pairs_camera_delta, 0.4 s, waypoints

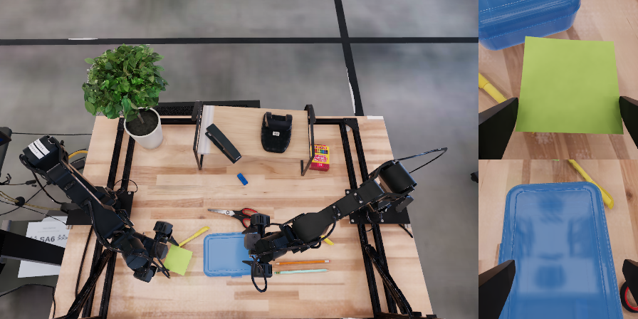R 20 271 900, -65 32 69, 0 -91 42, 79. L -221 312 936, 57 51 64, -30 86 -41, 74. Camera 1051, 1 -42 -91

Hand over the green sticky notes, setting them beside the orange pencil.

R: position x=-1 y=+0 z=+0 rotation rx=+0.0 ry=-0.1 rz=+0.0 grip=+1 | L: position x=+114 y=-27 z=-20 rotation rx=+0.3 ry=-5.1 rz=-11.0 grip=-16
